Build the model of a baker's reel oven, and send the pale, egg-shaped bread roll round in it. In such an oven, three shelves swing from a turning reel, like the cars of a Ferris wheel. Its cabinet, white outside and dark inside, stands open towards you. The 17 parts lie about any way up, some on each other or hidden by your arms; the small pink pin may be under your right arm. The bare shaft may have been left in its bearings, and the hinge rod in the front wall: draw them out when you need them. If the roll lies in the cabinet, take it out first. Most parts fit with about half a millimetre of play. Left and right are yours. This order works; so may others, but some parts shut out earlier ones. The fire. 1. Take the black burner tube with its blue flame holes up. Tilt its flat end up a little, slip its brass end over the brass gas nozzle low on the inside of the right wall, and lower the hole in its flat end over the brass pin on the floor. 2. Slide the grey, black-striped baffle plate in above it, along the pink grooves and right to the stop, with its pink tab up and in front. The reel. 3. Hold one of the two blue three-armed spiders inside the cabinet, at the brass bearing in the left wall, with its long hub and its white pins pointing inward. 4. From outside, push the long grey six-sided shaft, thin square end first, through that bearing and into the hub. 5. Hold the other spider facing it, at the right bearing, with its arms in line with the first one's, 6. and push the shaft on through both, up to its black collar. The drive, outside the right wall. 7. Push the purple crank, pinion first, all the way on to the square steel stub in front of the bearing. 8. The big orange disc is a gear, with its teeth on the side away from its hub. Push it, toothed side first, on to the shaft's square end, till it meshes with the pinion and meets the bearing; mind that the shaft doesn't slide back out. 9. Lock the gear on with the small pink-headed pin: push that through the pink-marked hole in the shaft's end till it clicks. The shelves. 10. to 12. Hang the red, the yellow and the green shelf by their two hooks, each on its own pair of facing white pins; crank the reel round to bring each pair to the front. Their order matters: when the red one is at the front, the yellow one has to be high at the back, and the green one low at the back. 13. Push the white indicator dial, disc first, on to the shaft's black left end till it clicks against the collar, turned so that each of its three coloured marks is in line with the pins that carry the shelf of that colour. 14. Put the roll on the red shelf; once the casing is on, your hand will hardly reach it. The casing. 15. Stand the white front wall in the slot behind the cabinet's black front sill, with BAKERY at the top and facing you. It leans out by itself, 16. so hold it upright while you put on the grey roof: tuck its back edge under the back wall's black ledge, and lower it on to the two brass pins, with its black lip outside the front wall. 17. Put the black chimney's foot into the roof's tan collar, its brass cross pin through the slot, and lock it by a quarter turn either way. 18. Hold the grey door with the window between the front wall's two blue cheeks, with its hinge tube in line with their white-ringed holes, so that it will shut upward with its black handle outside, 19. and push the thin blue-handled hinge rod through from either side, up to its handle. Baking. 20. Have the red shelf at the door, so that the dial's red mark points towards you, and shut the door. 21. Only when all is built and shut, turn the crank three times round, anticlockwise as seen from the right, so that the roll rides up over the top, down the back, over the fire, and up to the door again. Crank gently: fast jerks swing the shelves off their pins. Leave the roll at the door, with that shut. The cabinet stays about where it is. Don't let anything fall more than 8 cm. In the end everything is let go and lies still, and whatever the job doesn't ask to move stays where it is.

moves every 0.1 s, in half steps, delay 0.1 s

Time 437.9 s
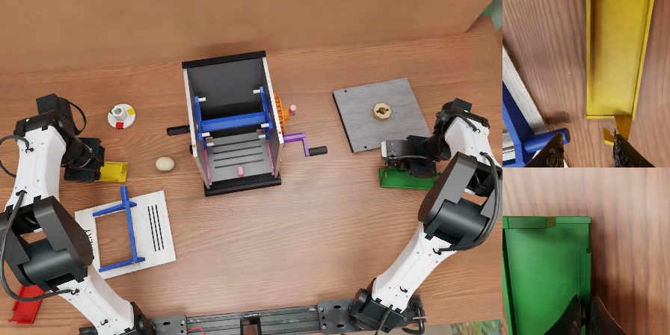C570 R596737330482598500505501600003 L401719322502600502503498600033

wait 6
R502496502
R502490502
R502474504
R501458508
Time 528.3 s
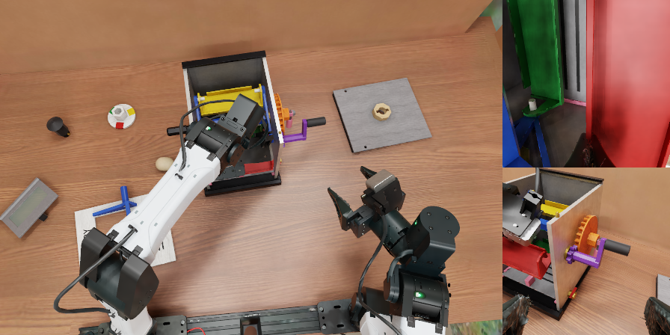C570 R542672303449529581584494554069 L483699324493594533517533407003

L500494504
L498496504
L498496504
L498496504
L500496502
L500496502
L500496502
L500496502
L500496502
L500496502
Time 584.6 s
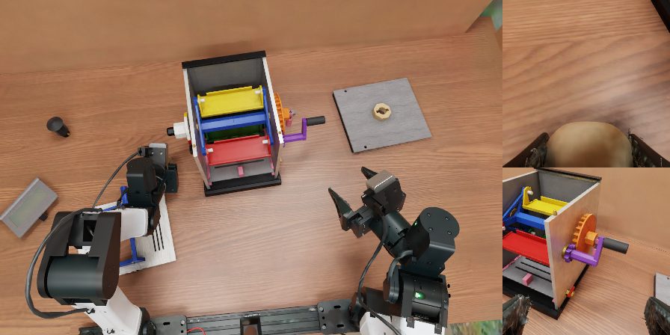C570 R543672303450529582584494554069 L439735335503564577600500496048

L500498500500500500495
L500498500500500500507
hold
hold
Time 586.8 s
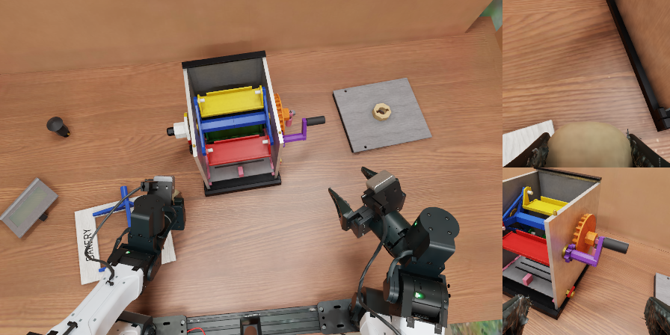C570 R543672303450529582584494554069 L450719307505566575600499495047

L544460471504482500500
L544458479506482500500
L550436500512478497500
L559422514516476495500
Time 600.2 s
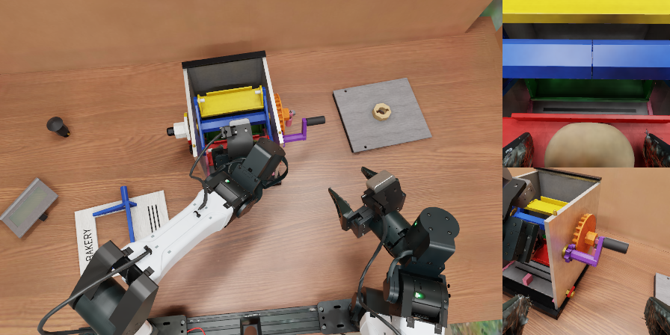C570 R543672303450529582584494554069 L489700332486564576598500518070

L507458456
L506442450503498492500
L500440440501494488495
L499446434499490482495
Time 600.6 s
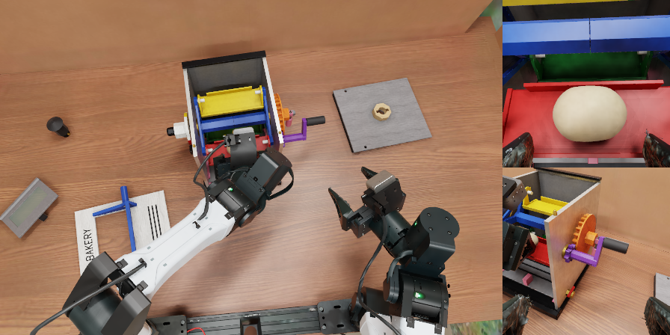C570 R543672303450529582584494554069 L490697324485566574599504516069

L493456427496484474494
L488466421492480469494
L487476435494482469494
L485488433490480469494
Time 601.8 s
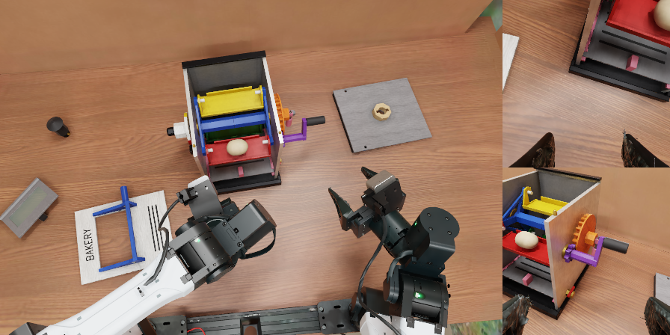C570 R543672303450529582584494554069 L478689290487582555588484545042

L447528460477468482500
L430536473473462488500
L439534478476470492500
L441534484479470490500
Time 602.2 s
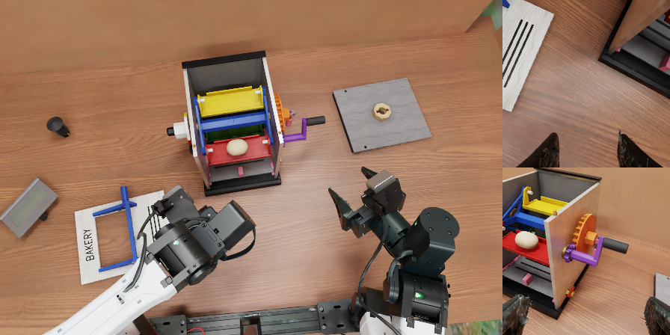C570 R543672303450529582584494554069 L469691286484588545578483560038

L431536489477468490500
L437534489478472492500
L435534483477474490500
L429536481475472488500
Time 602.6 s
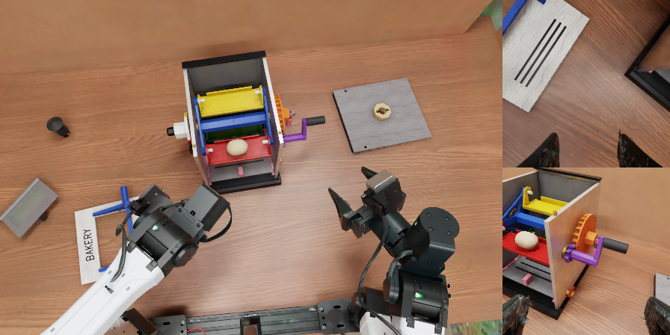C570 R543672303450529582584494554069 L459695287480591535565485574038

L443532480479478490500
L446532474477478488500
L438536469475474484500
L426538465473466480500
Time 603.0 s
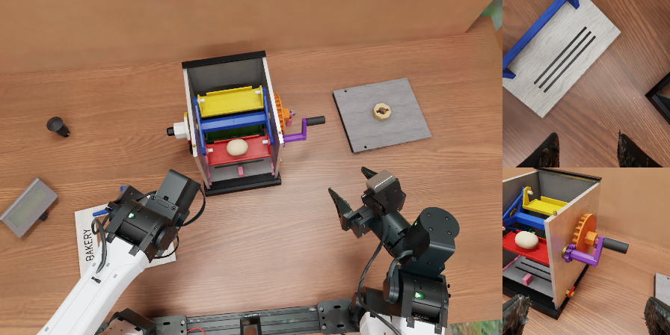C570 R543672303450529582584494554069 L448698287480595525551488585038

L431538459476466478500
L439534453478468474500
L445532450480468472500
L452530448482468471500
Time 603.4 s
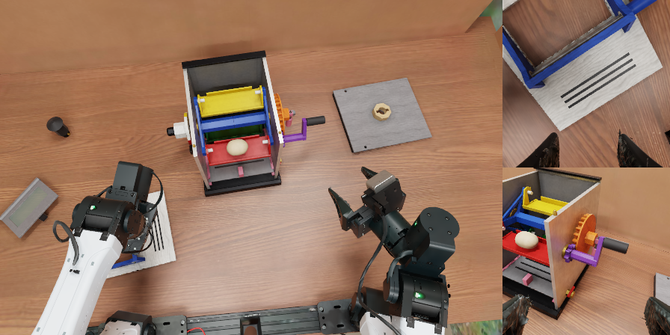C570 R543672303450529582584494554069 L433702284484598512528493596038

L458530449486466469500
L466528447488466467500
L472526448492466465500
L478524450494466466500
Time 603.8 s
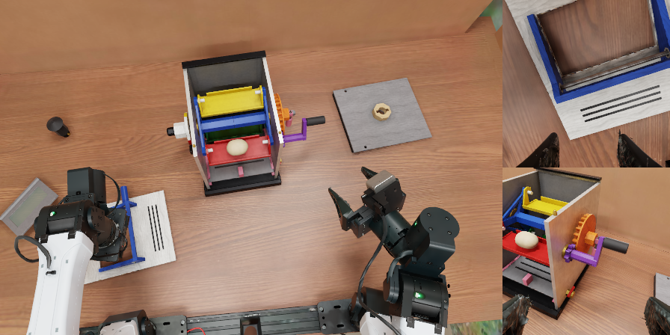C570 R543672303450529582584494554069 L422706278494600504504497600038

L482522451498466466500
L491528457500470468500
L501532464502476472500
L512528473502486476500
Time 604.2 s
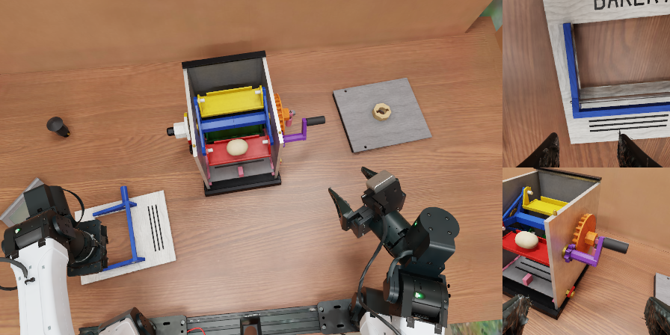C570 R543672303450529582584494554069 L415709271505600502482499598038

L515528483503492480500
L517528491505496484500
L517528491503496486500
L517526489503496488500
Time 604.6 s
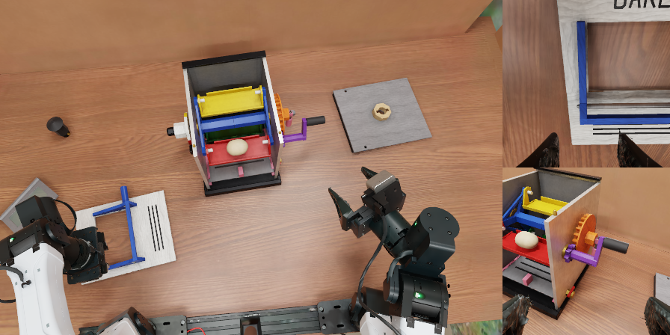C570 R543672303450529582584494554069 L415712269511599503476500597038

L515520491501496488500
L517520491501498490500
L517522493501498490500
L519526491501498490500
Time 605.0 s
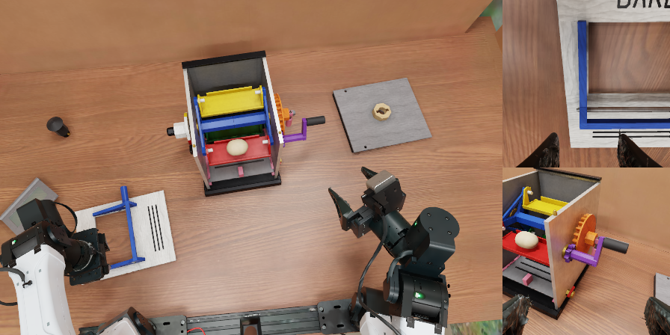C570 R543672303450529582584494554069 L415715268512599504475499597038

L519520491501498490500
L517516491499498490500
L517512493501498490500
L515510493501498492500
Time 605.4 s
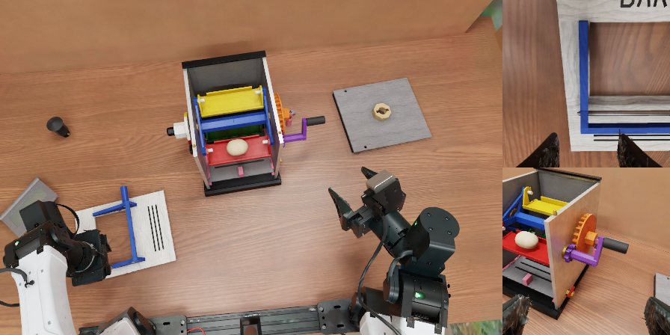C570 R543672303450529582584494554069 L415716268512599504475499597038

L517510493499498492500
L515510493499498492500
L515510493501498492500
L515510493501498490500
L515510493499498490500
L515510493499498492500
L515510493499498492500
L515510493499498492500
L515510493499498492500
L515510493499498492500
L514510495501498492500
L510506497500500494500
L506502498
hold
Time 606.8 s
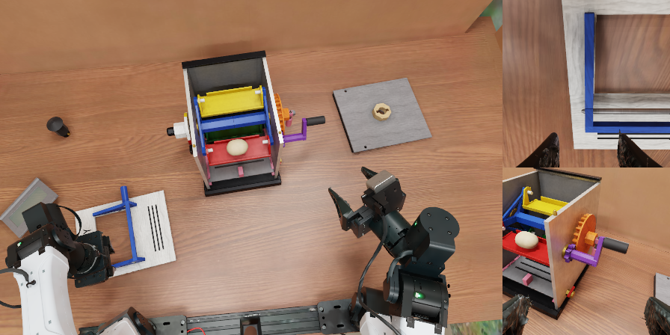C570 R543672303450529582584494554069 L417717268515599504475500597038

hold
L502506500
L504512500
L506526500500498498500
L506536500
L510546499
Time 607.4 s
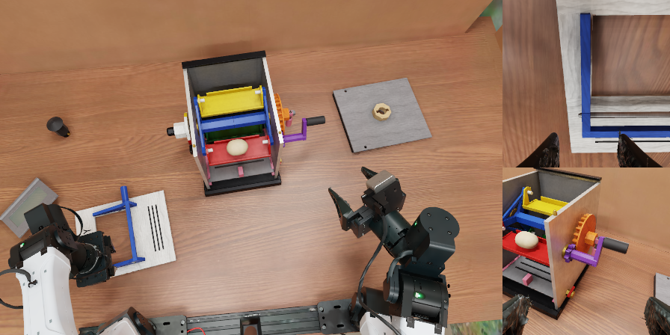C570 R543672303450529582584494554069 L417720268515599505475499597038

L510548499
L512534497
L512528497
L510526501498498496500
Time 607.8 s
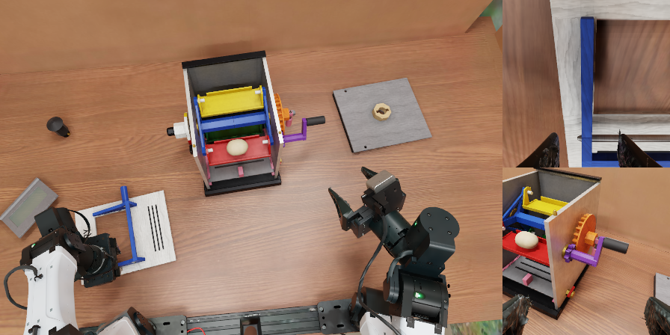C570 R543672303450529582584494554069 L417727268515599505474499597038

L510526499
L510522499
L510520499
L510518501
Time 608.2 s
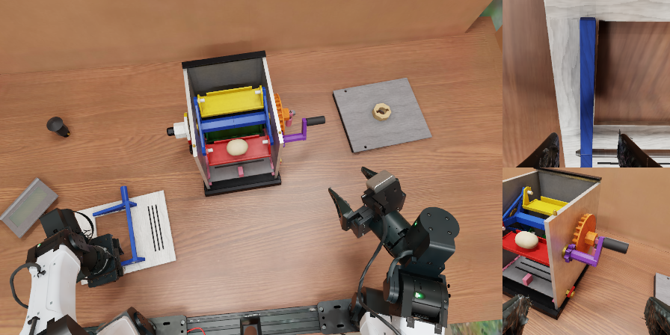C570 R543672303450529582584494554069 L418730268516599505473499596038

L510520499
L508518499
L508516499
L508512499
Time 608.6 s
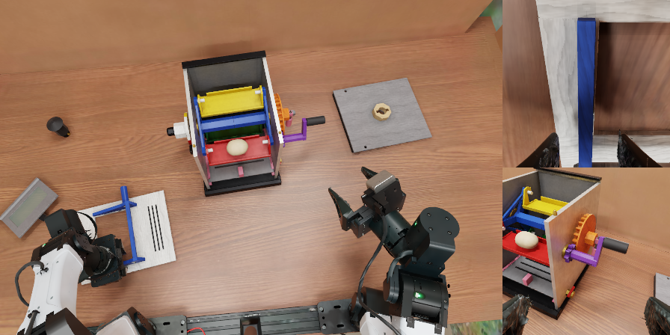C570 R543672303450529582584494554069 L418733269516599505473499596038

L508508499
L506504498
L506504498
L506504500
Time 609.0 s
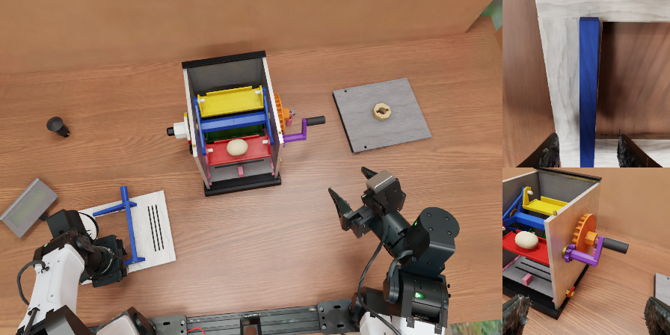C570 R543672303450529582584494554069 L419734268516599505473500596038

L506502500
L506502500
L506502500
L506502500
L504502500
L504502498
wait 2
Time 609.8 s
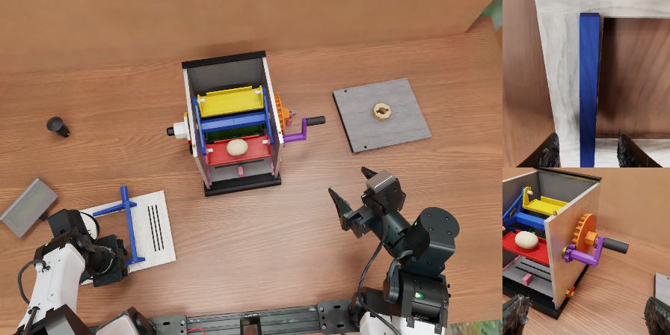C570 R543672303450529582584494554069 L419734268516599504473500596038

L502502500500500500462
L502502500500500500462
L500500500500500500489
L500500498500500500493
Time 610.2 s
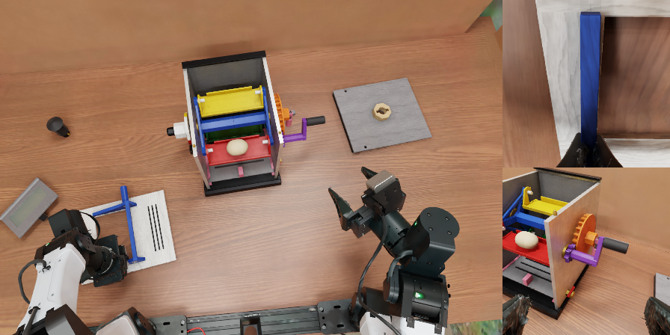C570 R543672303450529582584494554069 L419734268517599504473500596009

L500500500500500500493
L500500500500500500493
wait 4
L500496500
L500490498
L500476500
L498464502
L501444508504502504493
L501430518509506509492
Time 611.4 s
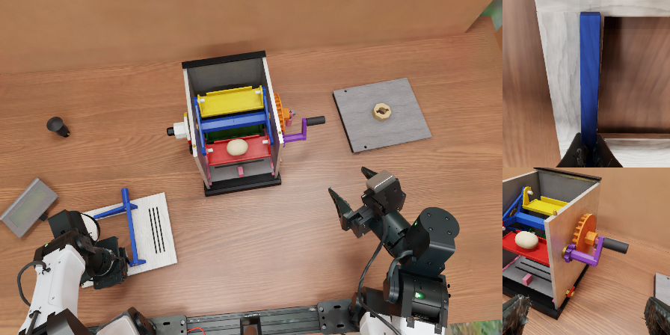C570 R543672303450529582584494554069 L421733266518598501474504596009

L506416531517512517493
L511408537522518522493
L526402530524524526493
L536398525528528530493
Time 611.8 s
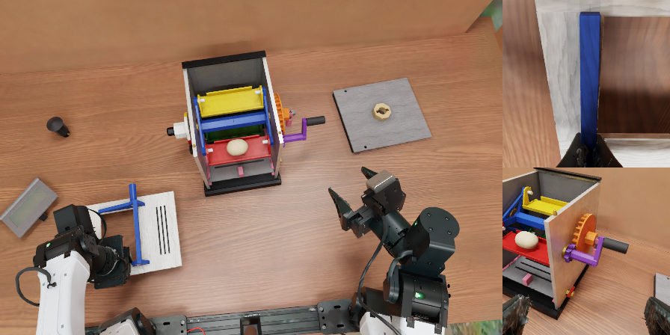C570 R543672303450529582584494554069 L426722267515599503483500599009

L539396513532528530493
L538396505536524529493
L533398492540522523493
L529400484543522519493
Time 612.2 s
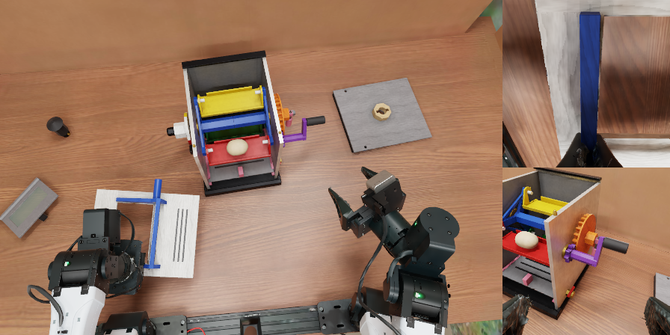C570 R543672303450529582584494554069 L436709264505599512506487599009

L519406491543520519493
L510412499543520519493
L501424520540518523493
L493430536538518527493
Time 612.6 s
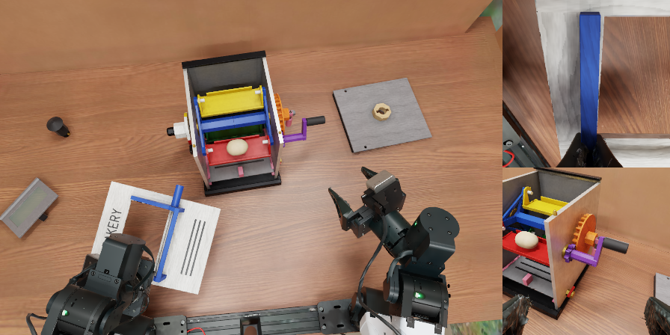C570 R543672303450529582584494554069 L442698260502596529527471592009

L492434554538516531493
L495434566538518535493
L501434574539518537493
L505432575541520537493
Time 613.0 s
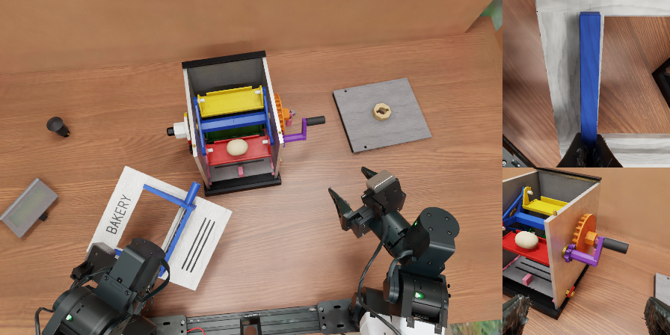C570 R543672303450529582584494554069 L445692265494591541544465583009

L511426573543522537493
L517420571543524537493
L523416570545522537493
L529414566548522536493
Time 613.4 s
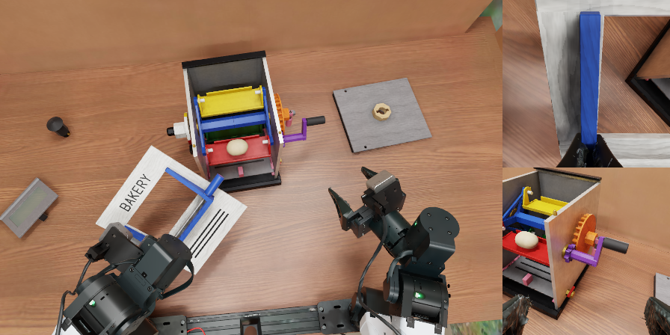C570 R543672303450529582584494554069 L450687274487583554562464570009

L537420567548522534493
L541424569548522532493
L545436571546520533493
L545448571544520535493
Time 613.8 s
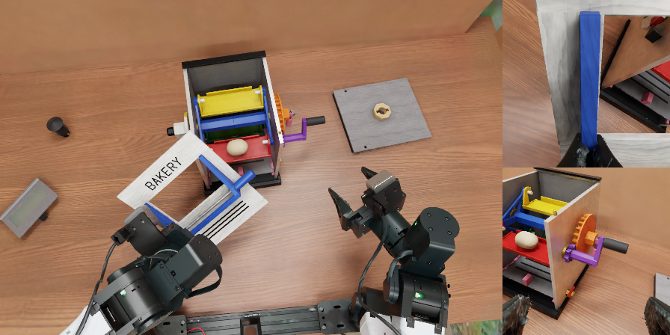C570 R543672303450529582584494554069 L460682283487571570576462553009

L524456552534514531493
L519474547529512536493
L528486552531514538493
L523490542525510536493
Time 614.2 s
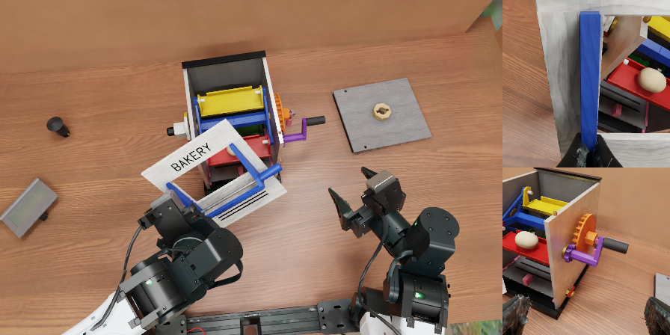C570 R543672303450529582584494554069 L470680292489557581584462538009

L519496538525510544493
L529494544531510544493
L531498544534510551493
L523508536530506558493
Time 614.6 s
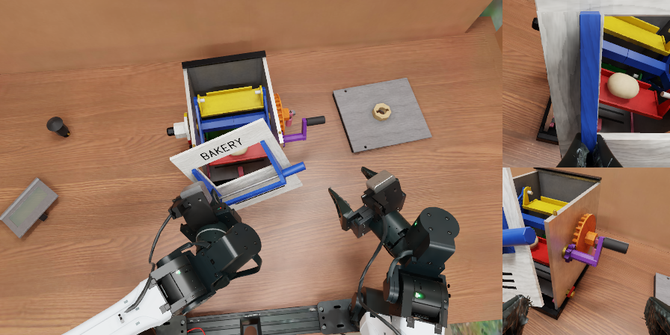C570 R543672303450529582584494554069 L479682300491544589591468525009

L512510527530502562493
L507508521529498564493
L491512511524494562493
L481516507518490559493
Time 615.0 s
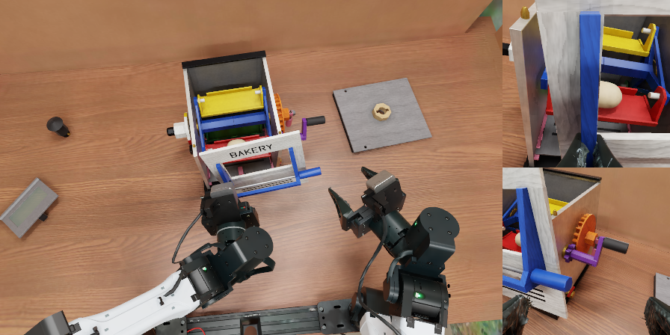C570 R543672303450529582584494554069 L486687305490526596597483515009

L471518506512488549493
L469518508507490539493
L467516508504490528493
L469512510503490518493
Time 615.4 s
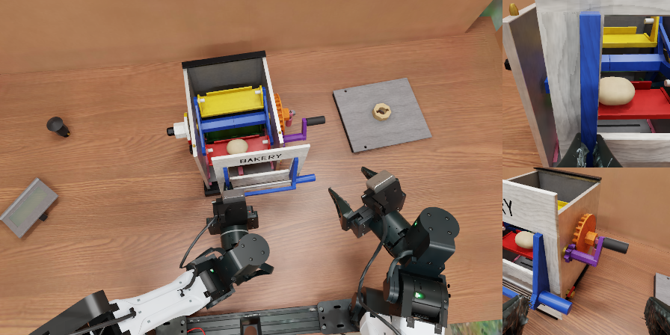C570 R543672303450529582584494554069 L485692306485517597599501515009

L471508514503490510493
L475500512504490506493
L479498511502492504493
L479498511502494502493
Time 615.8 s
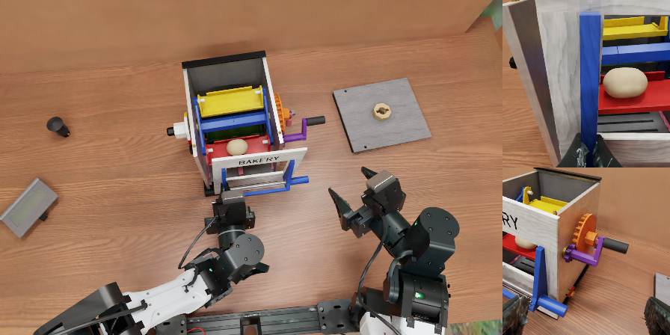C570 R543672303450529582584494554069 L483695307484516597599507516009

L479502513504494500493
L483500511502494500493
L487502511
L487498511
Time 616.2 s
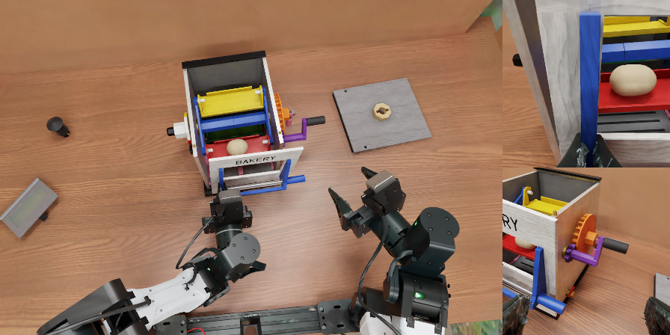C570 R543672303450529582584494554069 L482696307483516597598507516009

L487496509
L489494507
L489490507504496498493
L489490507504496498493
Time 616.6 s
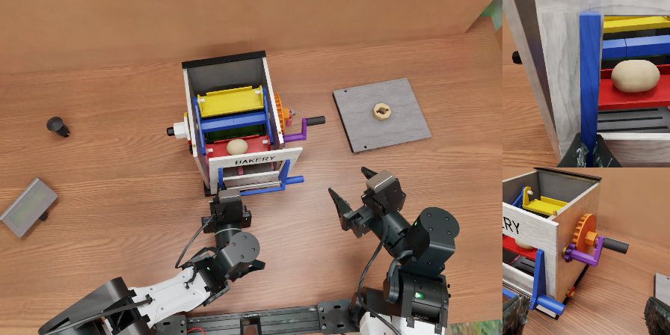C570 R543672303450529582584494554069 L481697308483516597598508516009

L489490507504494500493
L491490507502494500493
L491490507502494500493
L491488507502494498493
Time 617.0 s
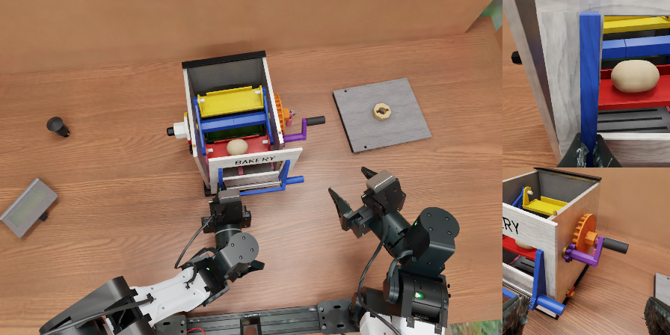C570 R543672303450529582584494554069 L481698308483516597598508516009

L491488507504494498493
L491486507504494498493
L491486507504494498493
L491486507504494498493
